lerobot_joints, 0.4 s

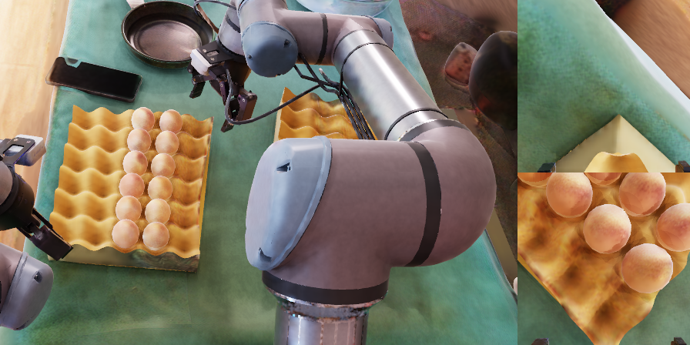R joints 89 -46 65 -106 -79 54, 757 -138 98, -4 18 -98, 82 57 7, 88. L joints 63 -78 125 -155 -103 21, 506 128 91, 16 -33 -93, 77 63 -9, 87. Camera 18 3 909, 58 -21 -79, -12 -98 17
{"right_j1.pos": 89.0, "right_j2.pos": -46.2, "right_j3.pos": 64.9, "right_j4.pos": -105.8, "right_j5.pos": -79.0, "right_j6.pos": 53.7, "right_grip.pos": 100, "left_j1.pos": 62.9, "left_j2.pos": -77.6, "left_j3.pos": 125.0, "left_j4.pos": -154.8, "left_j5.pos": -102.6, "left_j6.pos": 21.2, "left_grip.pos": 100}

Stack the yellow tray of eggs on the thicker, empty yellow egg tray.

{"right_j1.pos": 89.3, "right_j2.pos": -45.1, "right_j3.pos": 66.5, "right_j4.pos": -108.3, "right_j5.pos": -79.0, "right_j6.pos": 53.9, "right_grip.pos": 100, "left_j1.pos": 62.8, "left_j2.pos": -74.9, "left_j3.pos": 125.6, "left_j4.pos": -158.2, "left_j5.pos": -102.5, "left_j6.pos": 21.1, "left_grip.pos": 100}
